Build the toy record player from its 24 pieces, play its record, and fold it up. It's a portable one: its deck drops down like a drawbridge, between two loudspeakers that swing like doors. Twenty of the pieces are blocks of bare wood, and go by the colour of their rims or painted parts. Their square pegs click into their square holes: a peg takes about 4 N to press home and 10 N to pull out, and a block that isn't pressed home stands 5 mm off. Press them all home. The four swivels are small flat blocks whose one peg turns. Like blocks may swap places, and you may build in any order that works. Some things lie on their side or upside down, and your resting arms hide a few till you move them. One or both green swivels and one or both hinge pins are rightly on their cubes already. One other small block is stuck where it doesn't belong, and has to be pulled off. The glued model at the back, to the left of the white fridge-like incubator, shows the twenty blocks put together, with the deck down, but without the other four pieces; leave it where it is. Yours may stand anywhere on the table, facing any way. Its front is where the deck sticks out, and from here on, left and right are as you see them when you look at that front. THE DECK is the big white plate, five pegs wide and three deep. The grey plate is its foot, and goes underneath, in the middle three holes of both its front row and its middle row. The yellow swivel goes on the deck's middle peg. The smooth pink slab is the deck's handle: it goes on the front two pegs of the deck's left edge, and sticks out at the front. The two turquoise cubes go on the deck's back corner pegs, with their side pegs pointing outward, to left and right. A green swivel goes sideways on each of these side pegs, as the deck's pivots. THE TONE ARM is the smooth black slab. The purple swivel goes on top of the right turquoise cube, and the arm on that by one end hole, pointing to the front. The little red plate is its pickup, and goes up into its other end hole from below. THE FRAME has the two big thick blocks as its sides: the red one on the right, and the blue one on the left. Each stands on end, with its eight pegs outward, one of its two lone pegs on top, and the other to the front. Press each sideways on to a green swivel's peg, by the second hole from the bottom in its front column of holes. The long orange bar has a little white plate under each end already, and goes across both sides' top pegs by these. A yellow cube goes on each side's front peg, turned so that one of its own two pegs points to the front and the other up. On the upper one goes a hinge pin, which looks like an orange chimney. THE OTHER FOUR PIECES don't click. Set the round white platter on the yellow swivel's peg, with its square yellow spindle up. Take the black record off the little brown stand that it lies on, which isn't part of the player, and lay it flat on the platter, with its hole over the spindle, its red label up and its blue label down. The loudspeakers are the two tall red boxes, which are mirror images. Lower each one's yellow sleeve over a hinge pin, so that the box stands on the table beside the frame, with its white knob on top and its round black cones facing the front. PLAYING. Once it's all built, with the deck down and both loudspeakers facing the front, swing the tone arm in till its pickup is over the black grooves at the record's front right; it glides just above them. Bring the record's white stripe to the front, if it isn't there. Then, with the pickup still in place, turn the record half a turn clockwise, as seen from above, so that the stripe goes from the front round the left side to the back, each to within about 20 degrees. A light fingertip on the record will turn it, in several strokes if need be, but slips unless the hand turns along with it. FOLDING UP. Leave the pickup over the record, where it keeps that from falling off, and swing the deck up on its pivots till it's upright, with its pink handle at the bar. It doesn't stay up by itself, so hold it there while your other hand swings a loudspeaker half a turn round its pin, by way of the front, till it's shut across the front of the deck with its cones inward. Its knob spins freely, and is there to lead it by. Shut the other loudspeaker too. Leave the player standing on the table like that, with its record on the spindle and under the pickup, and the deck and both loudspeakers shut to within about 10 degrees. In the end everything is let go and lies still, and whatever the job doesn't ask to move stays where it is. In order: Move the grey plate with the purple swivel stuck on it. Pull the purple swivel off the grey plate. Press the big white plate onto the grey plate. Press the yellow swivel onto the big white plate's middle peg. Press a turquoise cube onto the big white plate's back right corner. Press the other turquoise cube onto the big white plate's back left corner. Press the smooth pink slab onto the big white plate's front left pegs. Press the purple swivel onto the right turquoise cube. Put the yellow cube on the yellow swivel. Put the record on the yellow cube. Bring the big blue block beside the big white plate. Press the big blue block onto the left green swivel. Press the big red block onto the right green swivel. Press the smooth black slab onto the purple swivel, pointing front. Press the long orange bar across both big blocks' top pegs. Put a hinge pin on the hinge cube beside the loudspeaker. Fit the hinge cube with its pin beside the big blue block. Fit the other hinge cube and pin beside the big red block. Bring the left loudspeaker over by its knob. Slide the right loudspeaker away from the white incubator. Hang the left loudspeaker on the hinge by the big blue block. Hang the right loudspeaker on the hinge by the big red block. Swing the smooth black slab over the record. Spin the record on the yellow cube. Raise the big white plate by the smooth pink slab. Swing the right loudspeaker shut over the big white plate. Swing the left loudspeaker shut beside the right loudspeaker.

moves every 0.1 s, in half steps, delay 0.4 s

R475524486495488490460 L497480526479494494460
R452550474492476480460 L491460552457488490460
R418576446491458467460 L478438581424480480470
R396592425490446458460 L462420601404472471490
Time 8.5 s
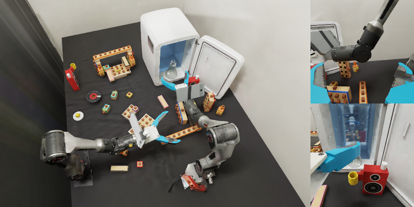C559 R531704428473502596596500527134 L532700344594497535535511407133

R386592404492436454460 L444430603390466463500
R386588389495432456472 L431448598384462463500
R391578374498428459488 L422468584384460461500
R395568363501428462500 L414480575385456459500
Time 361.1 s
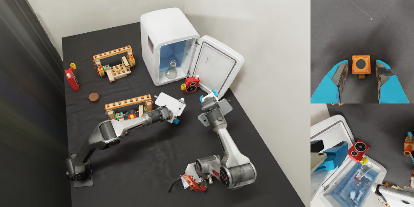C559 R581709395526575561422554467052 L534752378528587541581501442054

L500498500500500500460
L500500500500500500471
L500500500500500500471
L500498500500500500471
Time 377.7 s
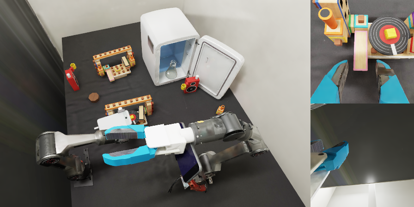C559 R480597290403492478524474406055 L462743353487587547596499528054

R639368528500502545500
R642376532498504544500
R648384532499504542500
R655390532499506542500
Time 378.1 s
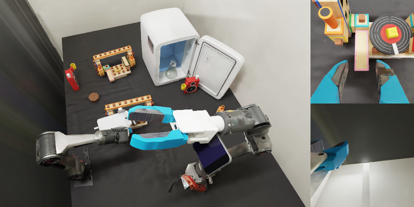C559 R496578293406473478528479406055 L462743353486587547596500528054

R660398534499506542500
R656410533500504540500
R657420531498504540500
R663424533498504540500
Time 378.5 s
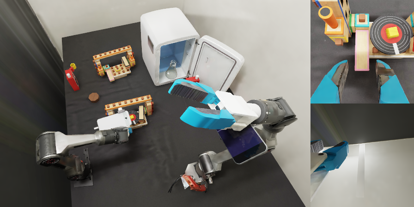C559 R523558299416450480531485406055 L462743353486587547596501528054

R666434534498506540500
R668440535498506540500
R670450536498506540500
R670456536497506537500
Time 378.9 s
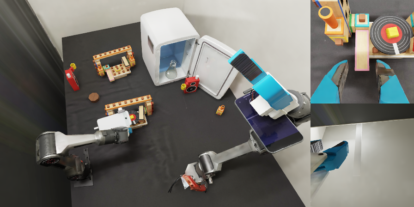C559 R544547303426436482531490406055 L462743353486587547596501528054

R671466534497506537500
R669472533495508537500
R667482528493508536500
R666488524491508535500
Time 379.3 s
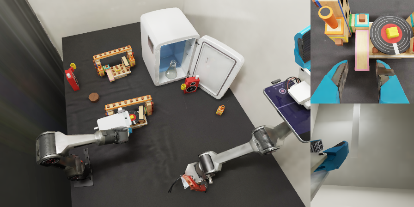C559 R571539309440421485530495405055 L462743353486587547596501528054

R563492496486508516500
R463494469479506499500
R366500465473504481500
R309506474472500472500
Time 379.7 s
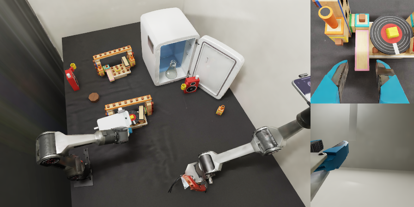C559 R600536315457410490528497404055 L462743353486587547596501528054

R299518500468500471500
R305524519467502475500
R320536542465504480500
R331542559463504484500
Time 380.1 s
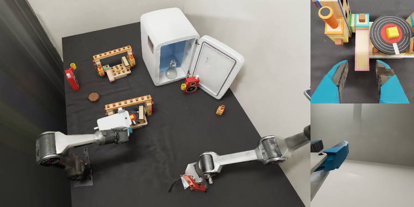C559 R589537309453412505525482405055 L462743353486587547596501528054

R345552579462506488500
R357558592459508489500
R377568606460508493500
R391574615458510497500
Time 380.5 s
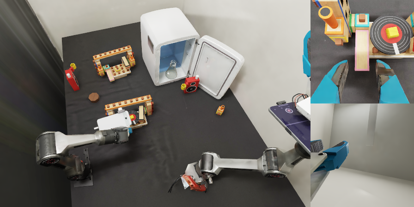C559 R564543314444420520520463409055 L462743353486587547596501528054

R427548582472506500500
R462522545487504501500
R486500514
R497490501
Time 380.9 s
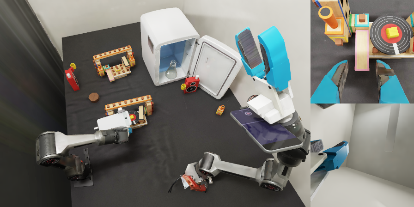C559 R541556331441431542513440421055 L462743353486587547596500528054

R497492501
R497494501
R497496503
R494500504
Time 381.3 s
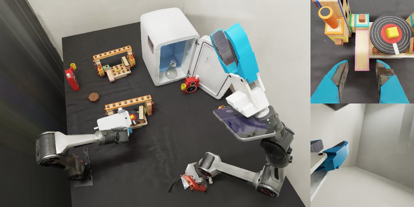C559 R538558334441433545513437423055 L462743353486587547596500528054

R494500504
R495500502
hold
hold
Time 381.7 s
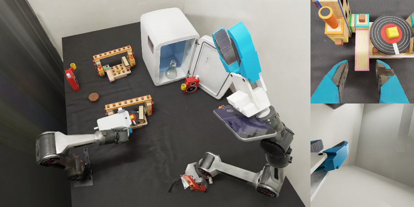C559 R538557334442432545513438423055 L462743353486587547596500528054

hold
R483530541487504501500
R465560583474508501500
R456590618462510505500
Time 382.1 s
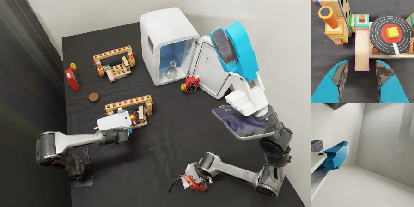C559 R537557335442433545513437423055 L462743353486587547596500528054

R459606634457512505500
R475610636459512508500
R492608629459512512500
R510608621461512518500
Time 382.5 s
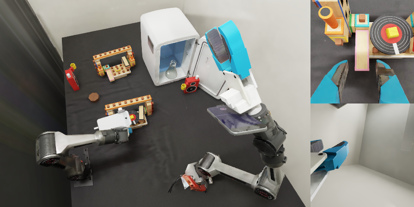C559 R533566347445439557510428432055 L462743353486587547596500528054

R522608617463514520500
R535612611466514523500
R543614608466514523500
R555616599467516526500
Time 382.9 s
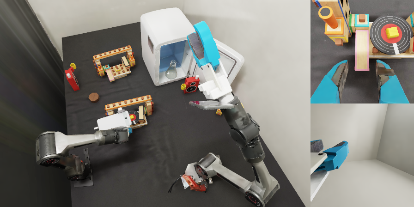C559 R531583367452450573509415448055 L462743353486587547596500528054

R561616593469516527500
R572616582470518529500
R578618576471518532500
R586618566472520534500
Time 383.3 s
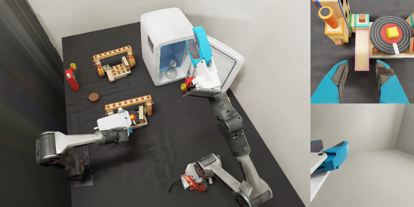C559 R539606388467464587516407467055 L462743353486587547596500528054

R591618560474520535500
R595620548476522536500
R598622541478522537500
R602622530479522539500
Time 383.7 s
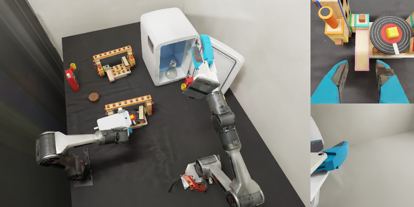C559 R552627401483476596529406482055 L462743353486587547596500528054

R603622521481524540500
R605622509483524541500
R606624503484524543500
R604622490488526544500
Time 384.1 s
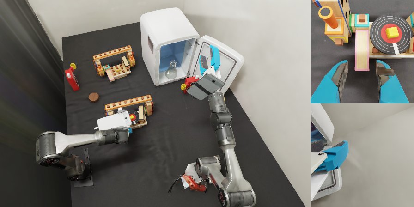C559 R568649408500489599545411490055 L462743353486587547596500528054

R603622483488526543500
R599624471490526543500
R594624465490528545500
R583628456493528548500
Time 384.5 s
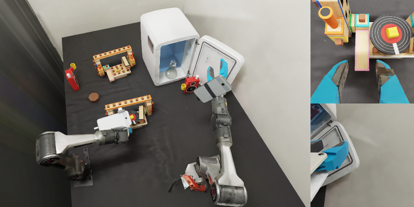C559 R584669409516501599562422491055 L462743353486587547596500528054

R576632451494528551500
R552642451494526555500
R532648454495526560500
R507650458493524564500
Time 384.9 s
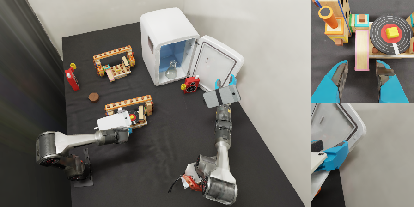C559 R601691403532514594578439483055 L462743353486587547596500528054

R496650458495524564500
R488634459497524561500
R481618459497522554500
R483588466497520542500
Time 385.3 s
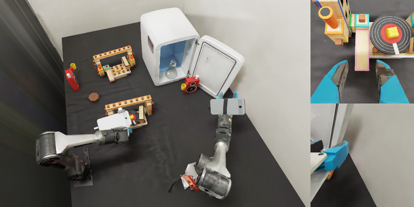C559 R608716395539531587589465472055 L462743353486587547596500528054

R487570472498518533500
R494544487499510519500
R496526500501504509500
R498510506
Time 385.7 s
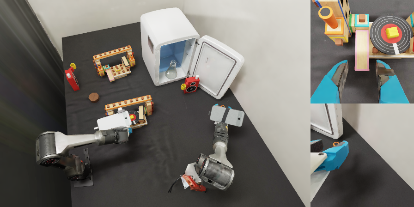C559 R606737388538546580592492461055 L462743353486587547596500528054

R496502505
R495500502
R494500500
R496502500
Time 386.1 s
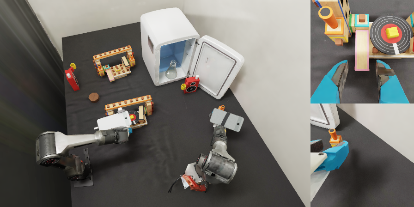C559 R606743387539550578590499456055 L462743353486587547596500528054

R494502500
R496500500
R496500500
hold
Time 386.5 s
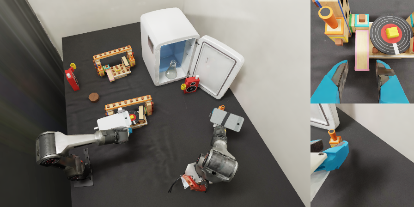C559 R606743387539549578590499456055 L462743353486587547596500528054

hold
hold
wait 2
R504510506
R507522511
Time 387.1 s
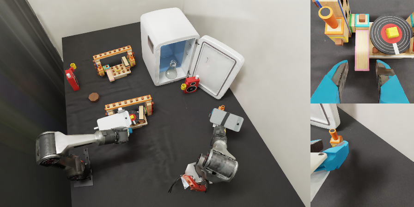C559 R605743387538550578590499457055 L462743353486587547596500528054

R509528516
R509528516
R509524516
R508522514
R507518511
R505516508
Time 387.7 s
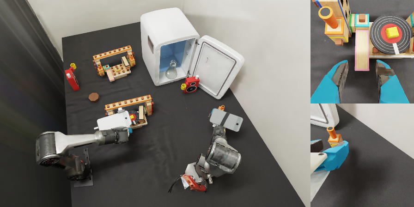C559 R606747389538550578590500456055 L462743353486587547596500528054

R502510505
R501506503
hold
R500504500
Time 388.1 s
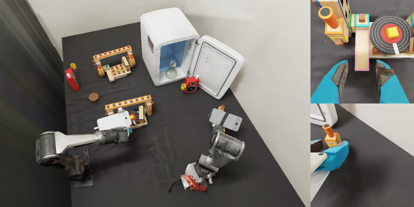C559 R607750391538550578590500456055 L462743353486587547596500528054

R501504498
R501504498
hold
R500502500500500500460
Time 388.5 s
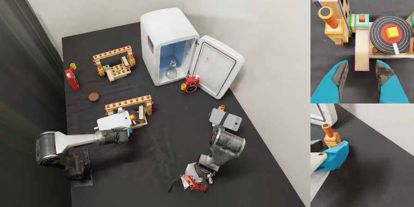C559 R607750391538549578590500456055 L462743353486587547596500528054

R502502501500502500460
R502500501502502501460
R500500500500500500471
R500500500500500500471
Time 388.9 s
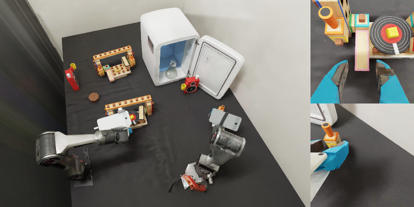C559 R607751391538549578590499457042 L462743353486587547596500528054

R500500500500500500471
hold
hold
hold
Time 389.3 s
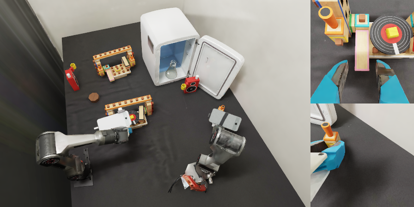C559 R607751391539549578590499456030 L462743353486587547596500528054

hold
R500482500
R502464501
R483436504503498503490
R467410513507494503490
R421408524514484509490
R383414529518476515490
R355430529521472523490
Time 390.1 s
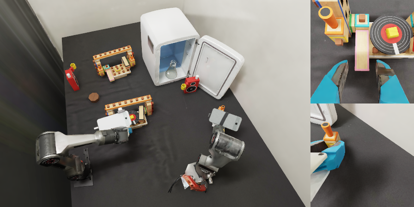C559 R606746390538550578590499457030 L462743353486587547596500528054

R345438525522472527490
R342444518520470533490
R341450509517470534490
R339458496515468535490
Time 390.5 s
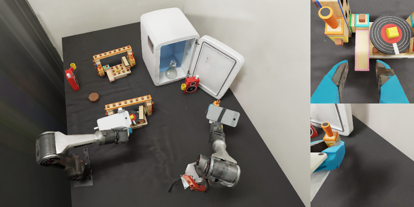C559 R590735394525546585595507469030 L462743353486587547596500528054

R338462487511470538490
R348464479509472540490
R358464475508474537490
R369470468504476534490
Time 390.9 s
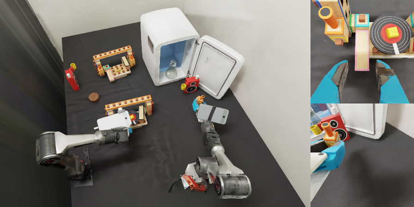C559 R559728395497540592595528490030 L462743353486587547596500528054

R377474465501478530490
R391486461497482525490
R400496458493484519490
R414508457491488512490
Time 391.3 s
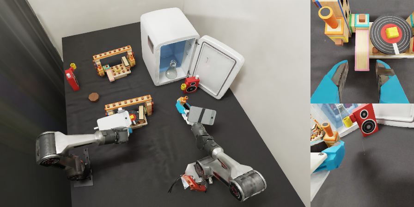C559 R537725391477537590589544505030 L462743353486587547596500528054

R420512457492490505490
R431516457495492496490
R438522455497492486490
R449532453501492468490
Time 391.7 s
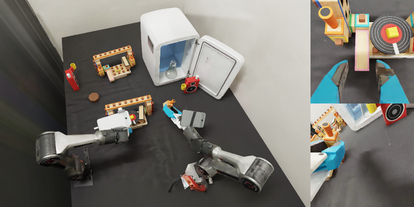C559 R519725383462536585583555513030 L462743353486587547596500528054

R455534453505492457490
R463534463517488438490
R468530471524486424490
R476522506521490433490
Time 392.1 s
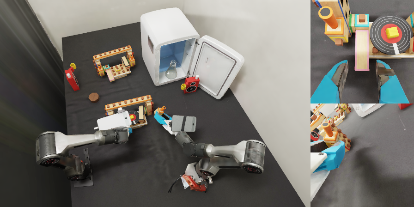C559 R508731374460543581586548517030 L462743353486587547596500528054

R482514536513496449490
R486504548505500474490
R488500544502500490490
R486498525
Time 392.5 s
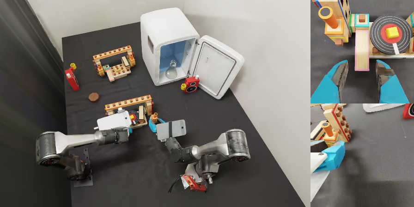C559 R502738368471548583596510528030 L462743353486587547596500528054

R485496511
R483494504
R486494503
R487494501
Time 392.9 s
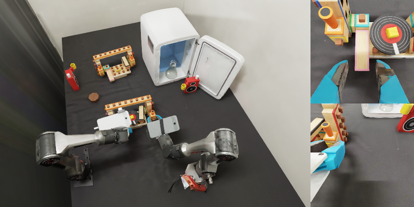C559 R502739375478550584597499526030 L462743353486587547596500528054

R487494501
R489496502
R493498502
hold
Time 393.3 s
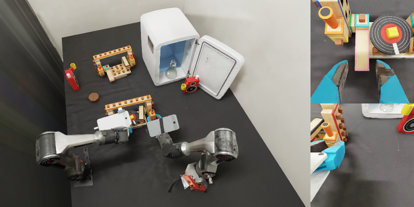C559 R501739376477550584596499527030 L462743353486587547596500528054

hold
hold
hold
L499512508
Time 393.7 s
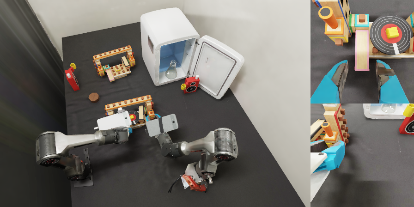C559 R500739376476550584596499528030 L462743353486587547596500528054

L497524514
L498530516
L496530516
L498522510
L500514504
L501508503
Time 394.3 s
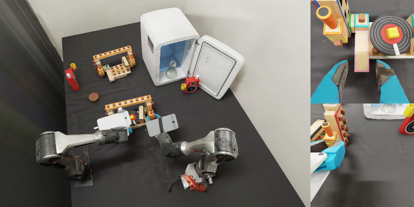C559 R500739376476550584596499528030 L461746355487587547596500527054

L502508501
L500508500
L500508500
L500506500
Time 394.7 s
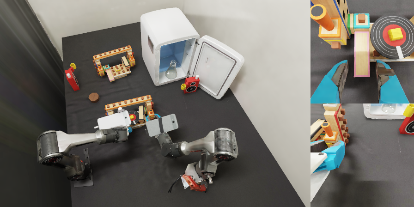C559 R500739376476550584596499528030 L461747356487587548596500527054

hold
hold
L500500500500498500460
L500500500500498500460
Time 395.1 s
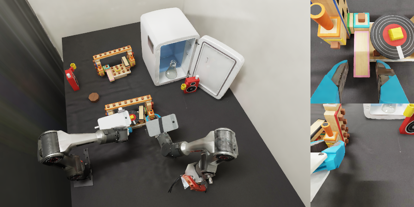C559 R500739376476550584596499528030 L461748356486587547596500527054

L500500500500498500460
L500498500500500500471
L500498500500500500471
L500498500500500500471
